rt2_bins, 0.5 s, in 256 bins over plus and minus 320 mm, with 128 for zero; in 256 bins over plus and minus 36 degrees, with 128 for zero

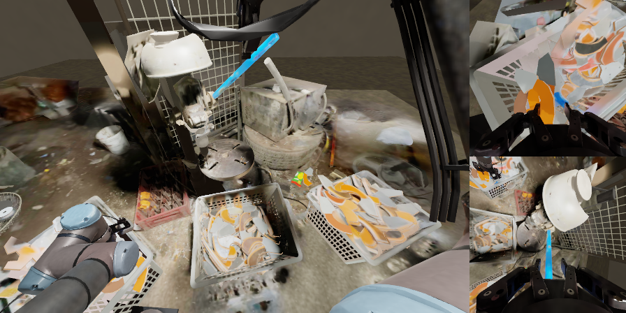R 547 6 952, 55 11 -83, 80 20 56, 50. L 215 522 316, -10 21 -97, 91 42 0, 58. Camera 76 5 1016, 72 5 -69, 5 -100 -3

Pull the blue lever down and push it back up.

0 128 128 128 128 128 128 109 128 127 140 128 128 128 88
